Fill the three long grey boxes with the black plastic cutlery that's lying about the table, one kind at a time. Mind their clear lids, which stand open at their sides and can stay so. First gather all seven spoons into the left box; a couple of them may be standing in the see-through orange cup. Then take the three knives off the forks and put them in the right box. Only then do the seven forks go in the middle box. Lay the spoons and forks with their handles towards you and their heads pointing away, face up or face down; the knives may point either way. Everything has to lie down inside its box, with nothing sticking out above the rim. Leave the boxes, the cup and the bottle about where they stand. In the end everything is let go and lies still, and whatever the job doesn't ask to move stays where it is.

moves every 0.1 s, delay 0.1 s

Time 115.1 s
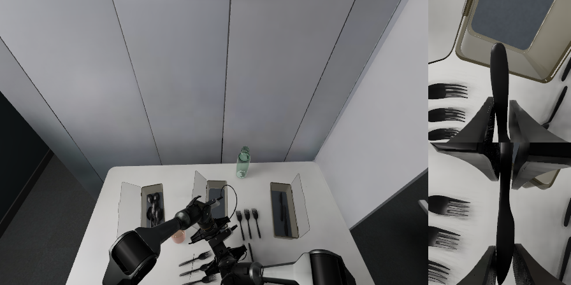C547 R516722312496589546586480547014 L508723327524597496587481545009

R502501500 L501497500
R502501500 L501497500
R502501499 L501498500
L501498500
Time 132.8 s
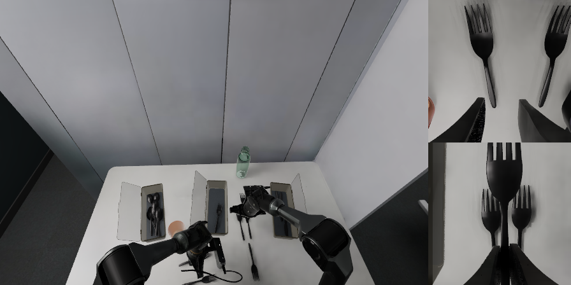C547 R539723356492598519600507506007 L487727309485599495531499405026

R426493537492499512494 L498520504
R426498532489499514494 L497511503
R440506521488499513494 L497505502
R454511513489499511494 L497504501
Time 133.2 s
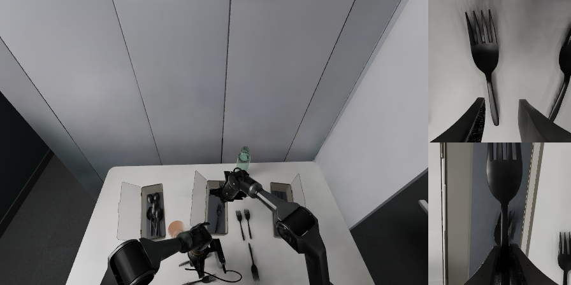C547 R514719369477597512597522505007 L487733310486599495532499405026

R475512504492499506494 L497504501
R489510500495499502494 L496504501
R498508499 L497503501
R500506500 L498501501
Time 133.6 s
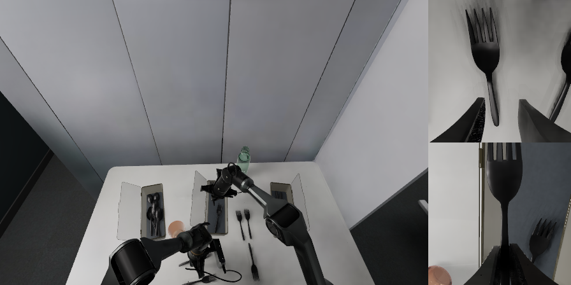C547 R505721371470595505595530502007 L486734310485599494533499406026

R500506500
R500506499
R501505499
R501504500
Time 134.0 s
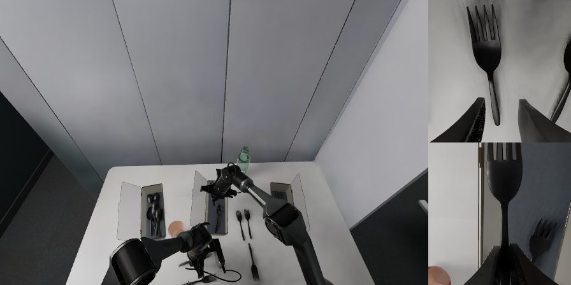C547 R505722371470595504596530503007 L486734310484599494533500406026

R501502500
hold
hold
hold
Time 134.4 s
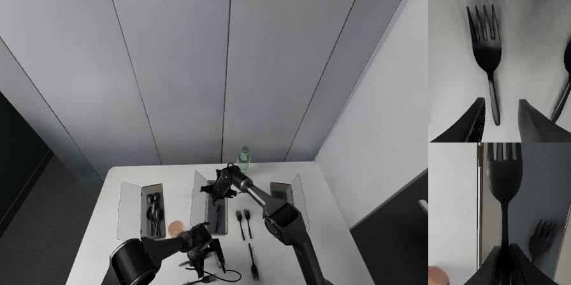C547 R505723371471595504596529503007 L486734310484599494533500406026

L499509503500499500500
L497519505500498500500
L496522506
L495520505
L496513502
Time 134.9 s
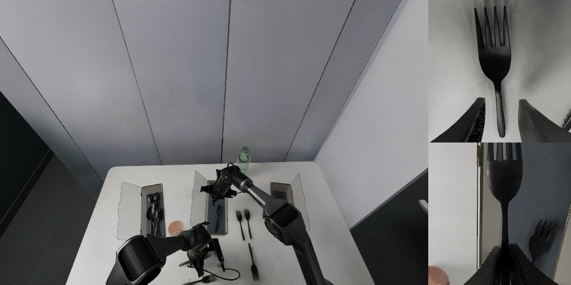C547 R505723371471595504596529503007 L485739312485599494535500406026

L497509500
L498505499
L498502499
L498501498
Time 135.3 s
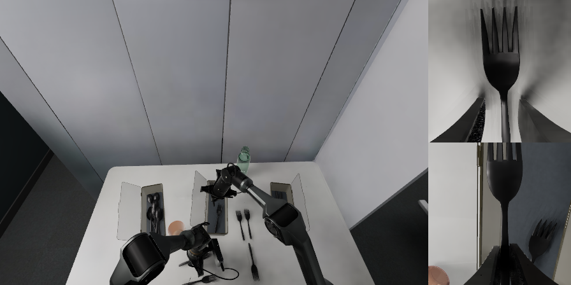C547 R505723371471595504596529503007 L485742312485599494535500406026

L498501498
R500509500 L498501498500500500474
R500518500 L498501498500500501474
R500531502 L498501498500500501486
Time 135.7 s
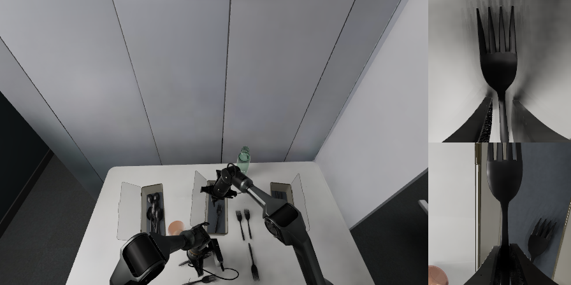C547 R506724370471596503596529503007 L485742312485599494535500406012

R499540503 L499501498500500501491
R499536504 L500495498500501500492
R499529504 L501489497500500500492
R499515504 L503477495
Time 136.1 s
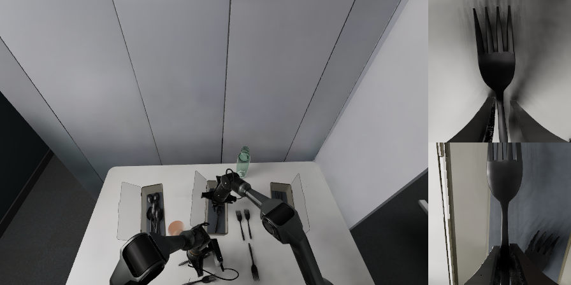C547 R506735370471596502596528503007 L484742312485599494535500406010

R498505504 L505466493
R499501504502500501516 L507464492
R499500503502500501516 L508466494
R499500503502500501512 L507477496
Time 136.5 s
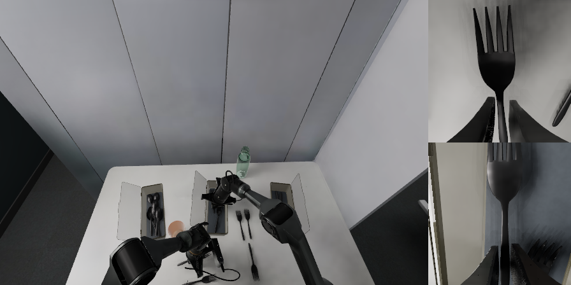C547 R506738370471596502596529504015 L485734310484599495535501406010

R499500503 L505485498
R499499503 L505491499
R499499502 L505493500
L506493500
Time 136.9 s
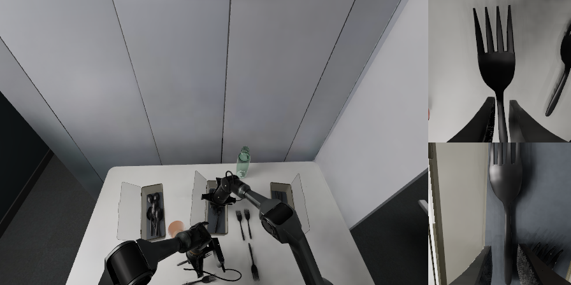C547 R506738370470595503595529504021 L485731309483598494535501406010

L506493500
L505494500
L503497499
L501499499
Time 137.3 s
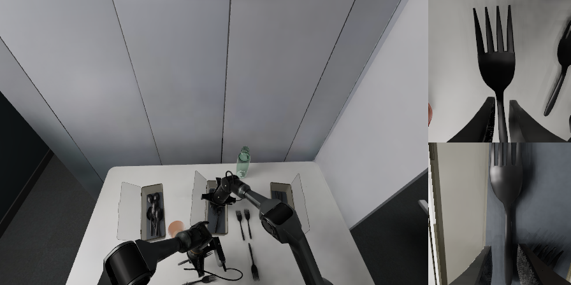C547 R505738370470595504595530504021 L486730310484599495535501406010

hold
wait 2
R500491500
R500482500
R504472496502494498500
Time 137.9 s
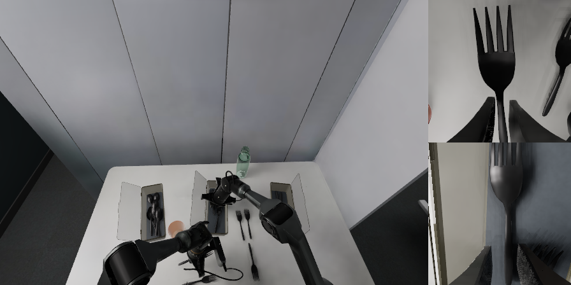C547 R505738370470595504595530504021 L486729310484599495535501406010

R508463493505488496500
R519464484510474491500
R529469476514463487500
R539479466516450483505
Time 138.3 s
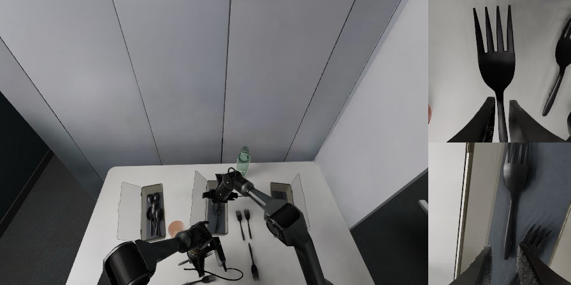C547 R509727369472596506594526521021 L486729310484599495535501406010

R544485460517441480505
R545488458517436480500
R544490458517434481500
R542492458515434482500
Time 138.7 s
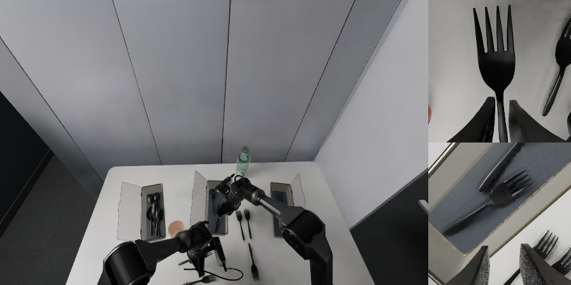C547 R523722355486599508565503576026 L486729310484599495535501406010

R540494458515433482500
R538494459514433482500
R537494459514433482500
R536496460513433482500
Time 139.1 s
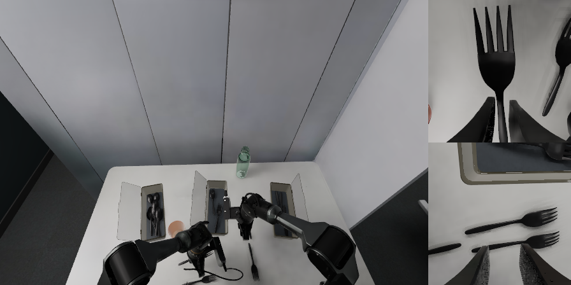C547 R537719341494599515494485599026 L486729310484599495535501406010

R535498461513433482500
R530502462511433482500
R525506462510433482500
R512512465505438484500 L507492503503499499492
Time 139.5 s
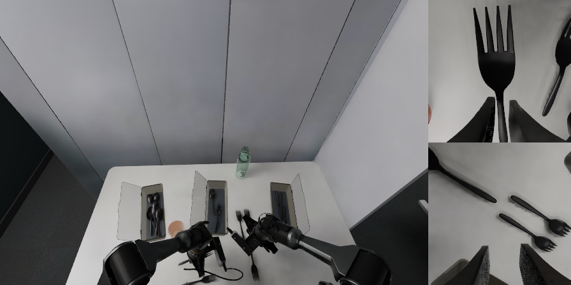C547 R549719327497597523426482565026 L486729310484599495535501406010

R502517467502443485500 L514484506506498498492
R490524471497452487500 L523476517509489496492
R484528474495460489500 L529472527511482495492
R486532483495474492500 L531476544510469494492
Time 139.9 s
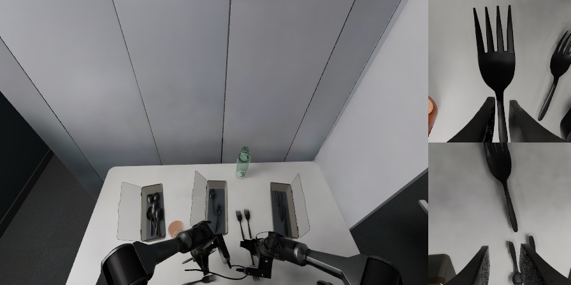C547 R549724316497598522401494510026 L491725312488599499542504409010

R492534490496485495500 L531482556509460493491
R498524495498494497500 L528492569508453493492
R500513497499497498500 L524498577507450493492
R502506498 L518505577508455495491
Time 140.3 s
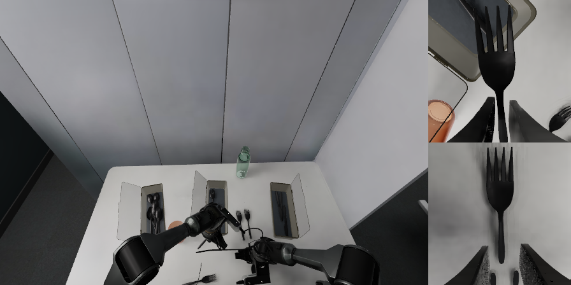C547 R546732313497598517400498492026 L502718331495600507576508436010

R503504498 L512510575508461497492
R503504498 L504514559507472500491
R503504498 L498515545506481502492
R503503499 L496510525504490503492
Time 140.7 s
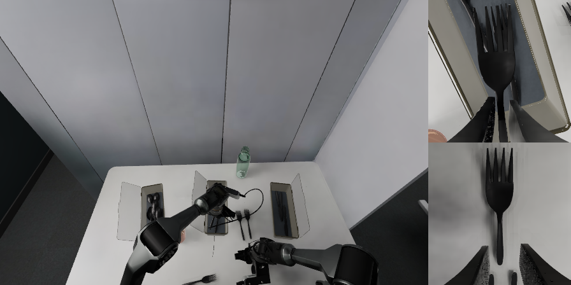C547 R546733313497598517400499491026 L507721353495599513596508473010

R502502499 L497506513502495503491
R502501499 L497502506
L498501504
L498502504
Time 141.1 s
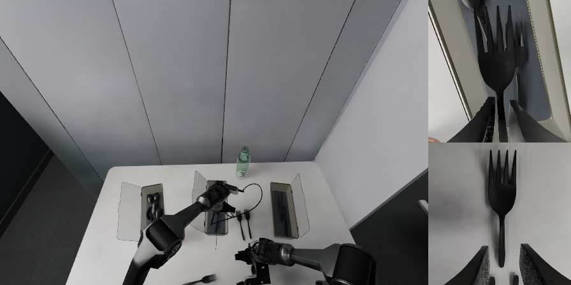C547 R546733313498598517400500491026 L506723356493599514597510479010

L498502504
L498502503
L498501502
hold
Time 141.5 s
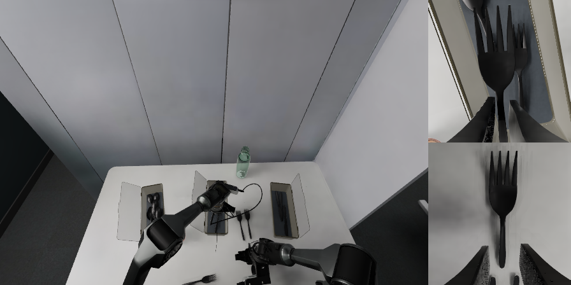C547 R546734313498599517400500491026 L506723357491599515597512479010

hold
hold
R500510501
R501520502
R501523503
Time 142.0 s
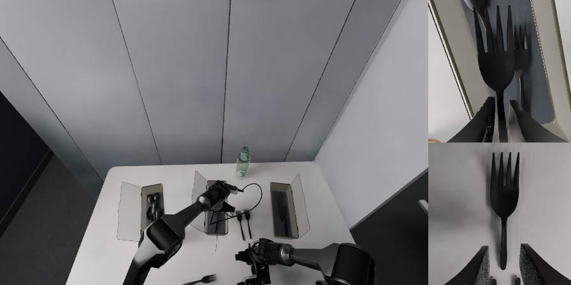C547 R547735313499599517400501491026 L505723357491598515597512479010

R499521503
R498513503
R498508503
R499504503
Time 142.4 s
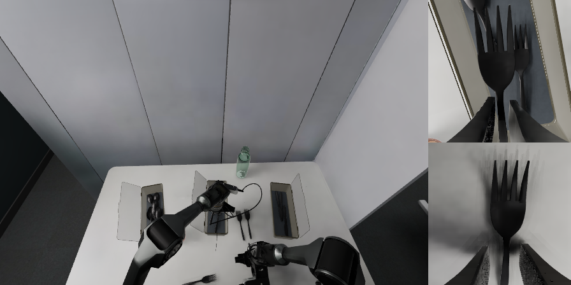C547 R547741313499599517401501490026 L505723357491598515597512479010

R500502502
R500501502
hold
R500501502499500500474 L504508503
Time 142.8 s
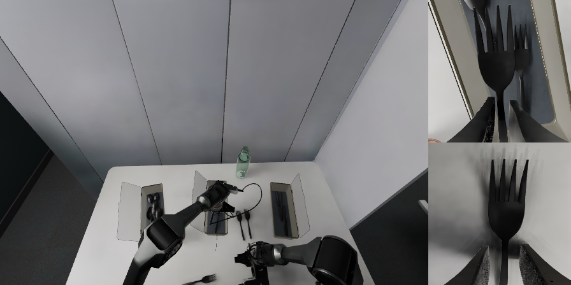C547 R546742313499599517401501490026 L505723357491598515597512479010

R500501502499500500474 L507515507
R501501501499501500487 L512526511
L514533513
R501494501 L514530511
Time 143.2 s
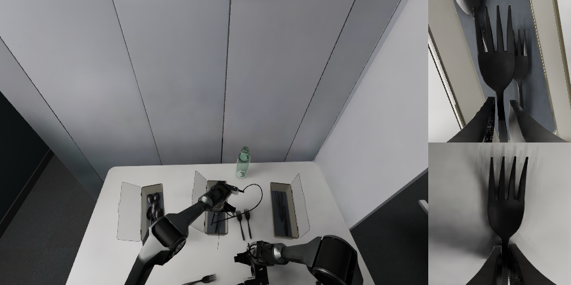C547 R546742313498599517401499489005 L507729359490599514597513480010

R500488502501501499500 L513523509
R498475504 L510512506
R494463507503501500496 L508503504
R490461509503501501496 L506500503502501498514
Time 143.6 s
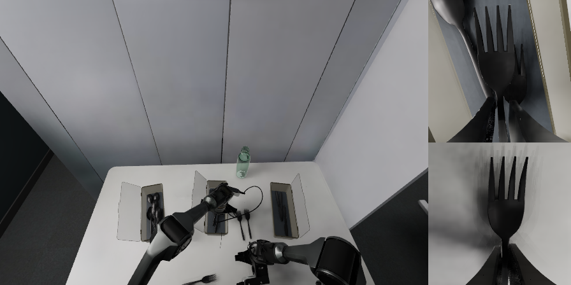C547 R547739314500599517400501491005 L509737361489599513597513480010

R489465509503501500496 L506499502502502498514
R493477505 L506499501501502499510
R495486502 L505499501
R496491500 L504499500
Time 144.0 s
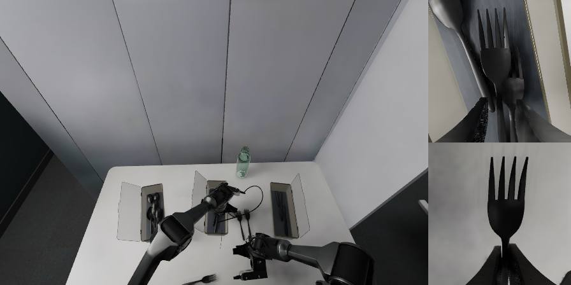C547 R545730317501598519400503493005 L509737362490599514597512480021

R495493500
R495493500
R495493500
R496494500
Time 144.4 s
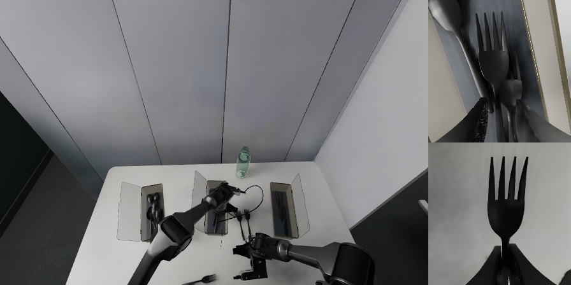C547 R545730317501598519400503493005 L510736362490599514597512480021

R497496500
R499498500
hold
hold
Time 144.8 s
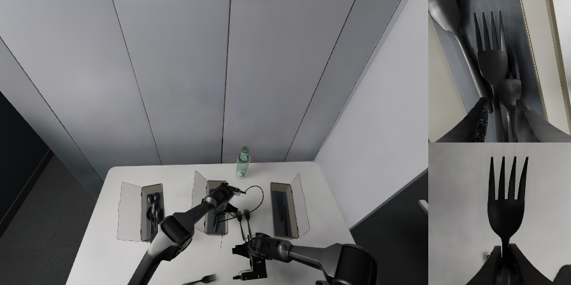C547 R544729317500598520400502492005 L510736362490599514597512479021

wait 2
L497493498
L494487495
L491475485500503500500
L488465477499506500500
L487460458498516501500
L487460442496524501500
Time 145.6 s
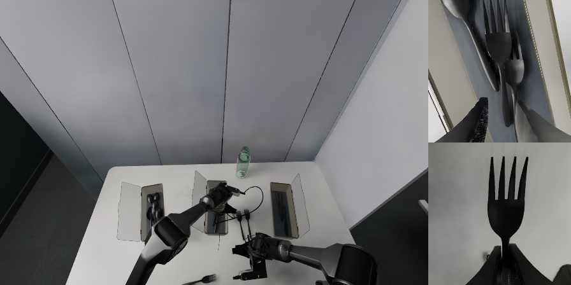C547 R544728317500598520400502492005 L507729358491599514596513475021

L481466430495531503500
L476471427494535503500
L466482432494535505500
L460490438495535507500
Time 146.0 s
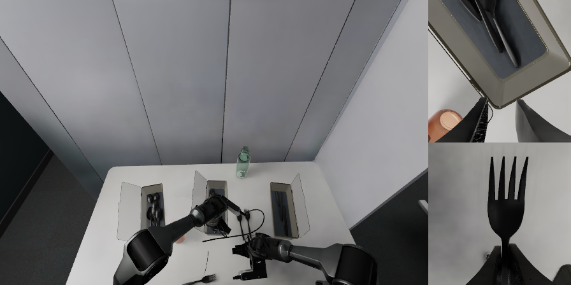C547 R544728317500598520400502492005 L501717336491599512581514443021

L455504445496539512500
L454514449496543517500
R502499504499508502496 L455523455496550522500
R504497508499516504496 L457528460496553525500
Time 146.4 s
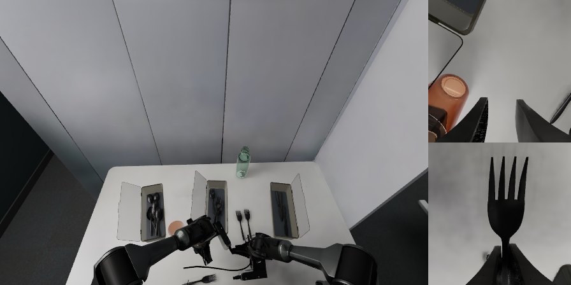C547 R544728317500598520400502493005 L488718317483598511546518413021

R505494516497533508496 L466526466495547521500
R504490523496546510496 L473523470494540518500
R498488530495557512496 L488517472492521508500
R494488532494562513496 L499514472489507502500
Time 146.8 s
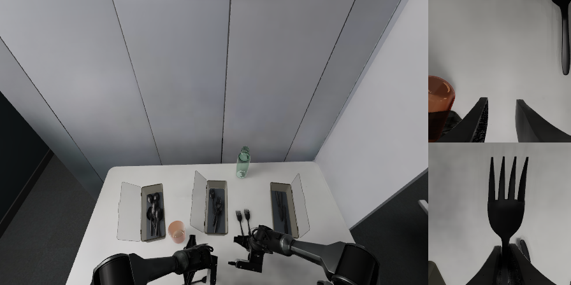C547 R545726322499598518404494527005 L479726306469594517493516401021

R486490534492565513496 L515510471486487494500
R480490534491566513496 L528508469483474489500
R472491534490566513496 L534506475485471487500
R467492534489566512496 L533506481487472487500
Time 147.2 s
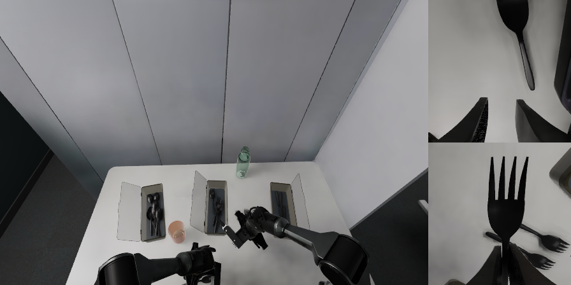C547 R539722333495599513446487583005 L484729298475597502502503400021

R464493534488566512496 L520512487491480492500
R464494533487566512496 L511517492494487495500
R465495533485566512496 L504514496497492498500
R466496534484566512496 L500509497498495500500
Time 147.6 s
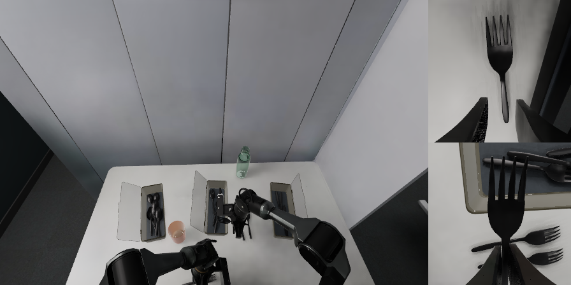C547 R527719344489599507516495599005 L492732294486598490521493402021

R467498535483565511496 L496505497498497501500
R467500536482565511496 L495503496498497501500
R468504536481562511496 L495502497499497501500
R469507535481559511496 L495503497499497501500
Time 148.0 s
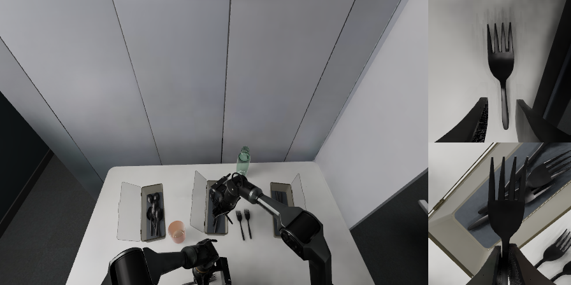C547 R515718355480598500576515563005 L493733294486598489522493403021

R475510529484547509496 L496502497
R480510523487537506496 L498501498
R489508514492521503496
R495505507496511502496
